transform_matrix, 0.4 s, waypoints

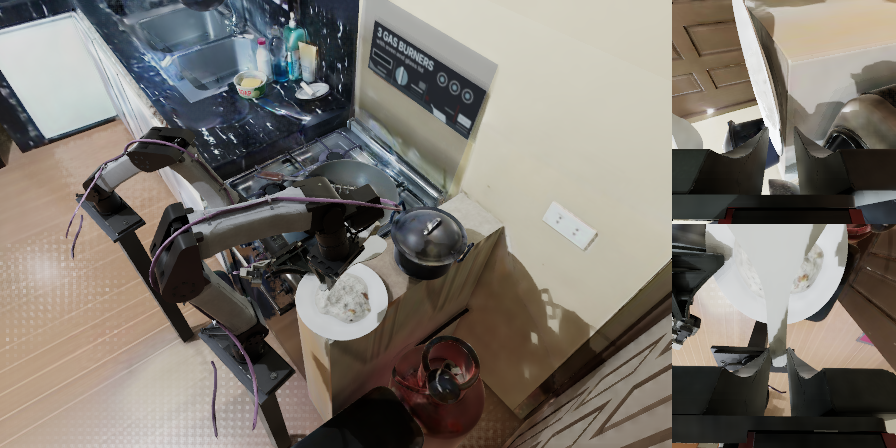R 190 -378 155, 18 1 -98, 3 -100 -1, 18. L 247 -268 7, -10 -92 -37, 4 37 -93, 29. Camera -155 -727 926, 47 44 -77, 69 -73 0
right matrix: 0.984 0.026 0.178 0.190 0.025 -1.000 0.011 -0.378 0.179 -0.006 -0.984 0.155; gripper: 0.018
left matrix: -0.994 0.043 -0.096 0.247 0.106 0.369 -0.924 -0.268 -0.005 -0.929 -0.371 0.007; gripper: 0.029

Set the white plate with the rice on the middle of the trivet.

right matrix: 0.975 -0.103 0.196 0.195 -0.101 -0.995 -0.023 -0.377 0.197 0.003 -0.980 0.176; gripper: 0.000
left matrix: -0.995 0.044 -0.094 0.243 0.103 0.359 -0.927 -0.282 -0.007 -0.932 -0.362 0.007
